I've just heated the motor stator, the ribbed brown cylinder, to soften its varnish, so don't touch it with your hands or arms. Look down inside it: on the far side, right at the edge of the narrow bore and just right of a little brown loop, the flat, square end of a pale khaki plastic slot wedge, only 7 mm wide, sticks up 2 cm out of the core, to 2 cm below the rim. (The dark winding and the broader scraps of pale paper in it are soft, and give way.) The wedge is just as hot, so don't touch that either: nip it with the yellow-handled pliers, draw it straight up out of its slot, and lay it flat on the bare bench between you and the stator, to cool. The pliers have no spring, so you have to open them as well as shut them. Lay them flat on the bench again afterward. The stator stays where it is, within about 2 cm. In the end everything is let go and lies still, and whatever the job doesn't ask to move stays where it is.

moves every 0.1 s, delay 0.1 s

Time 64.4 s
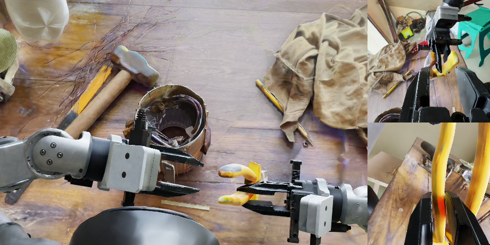C567 R521655284401512511504454589013e577630245 L506631285593537493481529406026e428633283

R512501503500499492490 L483491509499495500500
R511500503501500492490 L484492510499495500500
R510500503501500492490 L485492510499495500500
R510501502500500491490 L484492510499495500500
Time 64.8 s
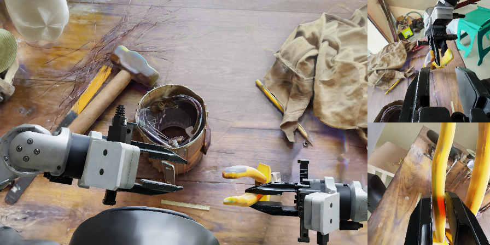C567 R524657284403522510499456590013e577626245 L502628285592537493481529406026e424632279

R510501502500499491490 L483491510499494500500
R510501502500499491490 L483491510499494500500
R509500502500499492490 L483492510500494500500
R509500502500500491490 L483492510499494500500
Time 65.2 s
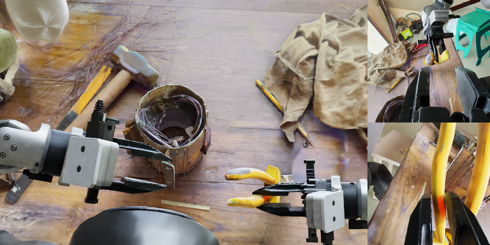C567 R527659283406533508494460591013e577622245 L497625284593537492480529406026e422632276

R509500502500499491490 L482492511499493500500
R509500502500499491490 L482492511499493501500
R510501502500499491490 L482492511499493501500
R510501502500499491490 L482493511499494501500
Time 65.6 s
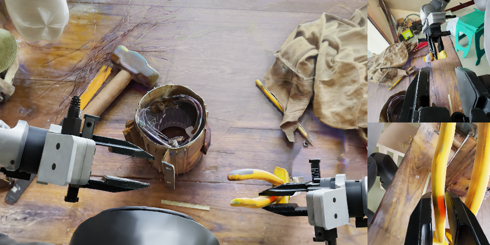C567 R530660283410543507490464593013e577619245 L492622284593537492480530407026e421632273

R511503502500498488490 L487496511498494500500
R514506501499498484490 L492499511498493500500
R514507501498498485490 L496501511497494500500
R513508501498498484490 L497501511497494501500
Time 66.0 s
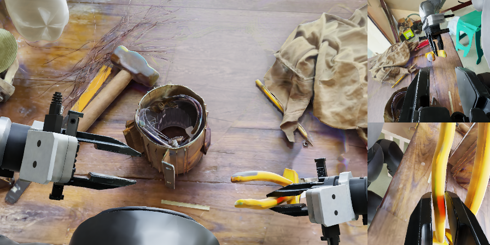C567 R534662283417555505485469594013e576615245 L489620284593537493481531407026e420632272

R513509502498498483490 L498502511497494501500
R512508501498498484490 L498502511497494501500
R511510501498499484490 L498502508498495500500
R511511501498499483490 L498501505499497500500
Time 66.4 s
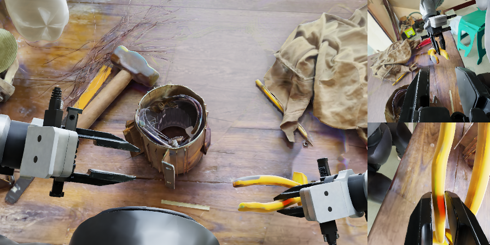C567 R537666283427569501479477595013e575613246 L489620286593537495484529406026e420632272

R511510502499499484490 L499500503
R509511503499499484490
R509513503499498484490
R508513503499498484490
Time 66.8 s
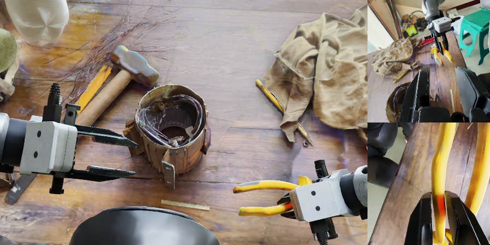C567 R540671282440580497475485596013e575612246 L488620287593537497486528405026e420632272

R508514502499498483490
R508514502499499483490
R508514502499499483490
R507509502500500488490
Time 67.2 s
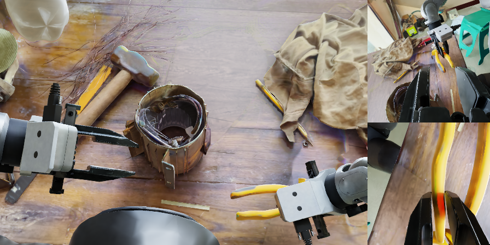C567 R541676282455589494472493596013e576615247 L488620287593537497486528405026e420632272

R507508502500500490490
R507508502500499490490
R506510502500499490490
R507509502500499490490
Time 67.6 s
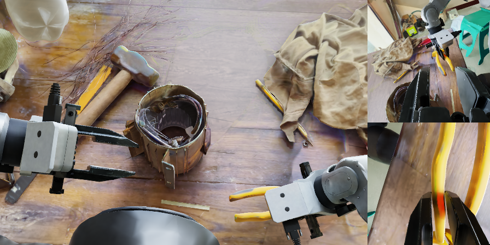C567 R541680283464593493471496596013e577618248 L488620287593537497486528405026e420632272

R507509501500500491490
R507507502500500491490e501513503
R506504502500500493490e501510501
R505502504501499496490
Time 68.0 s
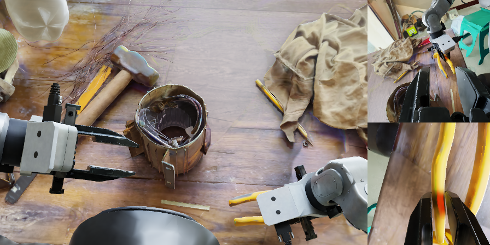C567 R542684282472596491471500596013e577622250 L488620287593537497486528405026e420632272

R506502506502499497490
R504503504
R505504503
R505504502
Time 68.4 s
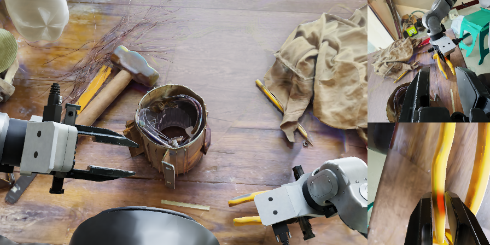C567 R542685282474596492470500595013e577624250 L488620287593537497486528405026e420632272

R504504502
R504504502
R504504502
R505505502
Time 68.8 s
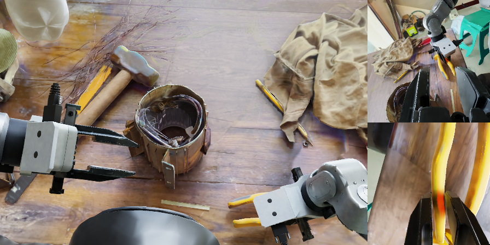C567 R542687282474596491470501595013e577626250 L488620287593537497486528405026e420632272

R505505502
R505504503
R504504503
R504503502500500498490
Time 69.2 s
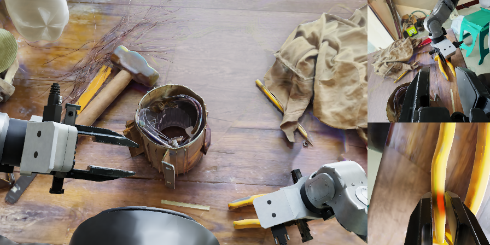C567 R542689282474596491470501595013e577627250 L488620287593537497486528405026e420632272

R504502502
R504502502
R503501502
R503501502
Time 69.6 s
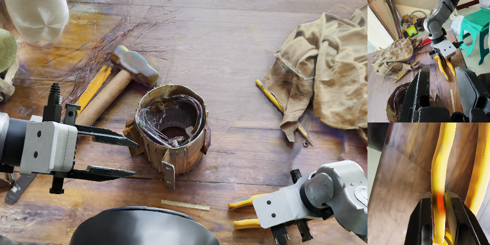C567 R543689282475596491469501595013e577627251 L488620287593537497486528405026e420632272

R503501502
R503501502
R503501502
R503501502
R503501502500501499515
R503501502500501499515
R503500502501500498512
R504500501
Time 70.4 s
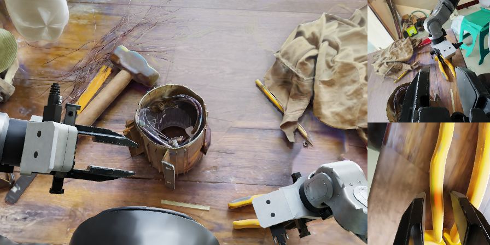C567 R542690282475596491470501595026e577628251 L488620287593537497486528405026e420632272

R503500501
R502499501
R502499501
R502487501
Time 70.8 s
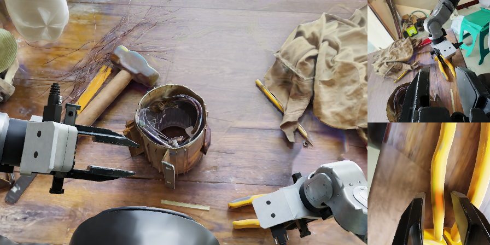C567 R543690282476597491469501595027e577627251 L488620287593537497486528405026e420632272

R501475501
R505463500
R507460497498500503500
R513456497499499503500
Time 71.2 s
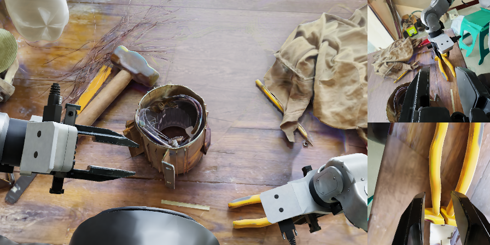C567 R546681283479598493470500596027e576620249 L488620287593537497486528405026e420632272

R514455498499499504500
R508470499499499504500
R498486500500500505500
R495497499499500504500
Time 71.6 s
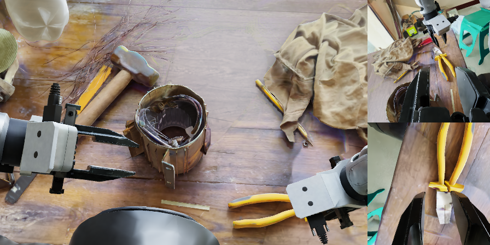C567 R552669283479597493470501595027e573606245 L488620287593537497486528405026e420632272

R498499499
R497500499
R498500500
hold
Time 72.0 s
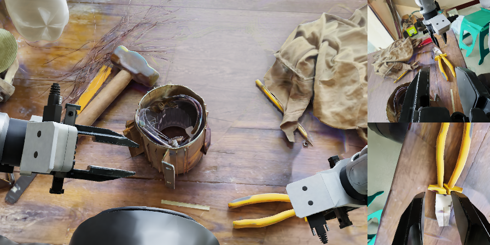C567 R551668282477597492469500595027e573606246 L488620287593537497486528405026e420632272

hold
hold
hold
hold
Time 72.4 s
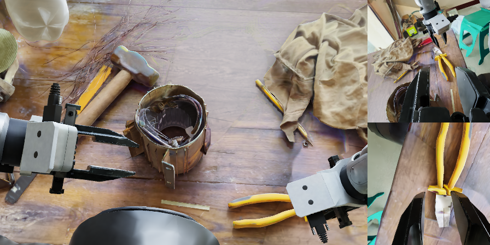C567 R551668282476597492470501595027e573607246 L488620287593537497486528405026e420632272

hold
hold
hold
hold
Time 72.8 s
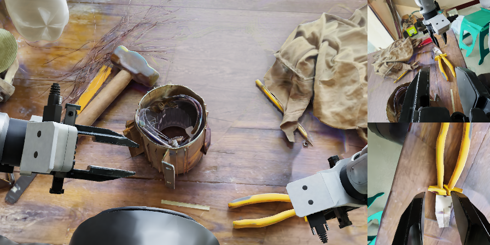C567 R551668282476597492470501595027e573607246 L488620287593537497486528405026e420632272

hold
hold
hold
hold
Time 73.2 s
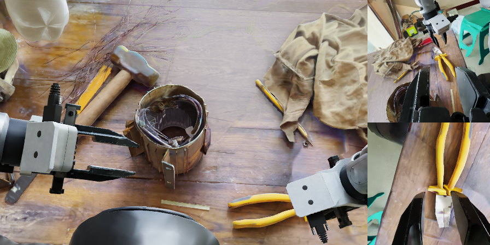C567 R551668282476597492470501595027e573607246 L488620287593537497486528405026e420632272

hold
hold
hold
hold
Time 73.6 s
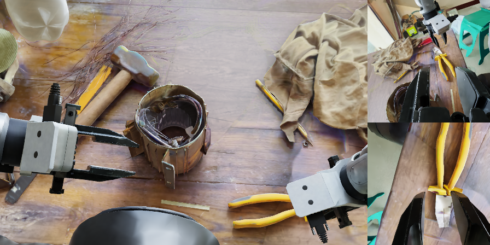C567 R551668282476597492470501595027e573607246 L488620287593537497486528405026e420632272

done
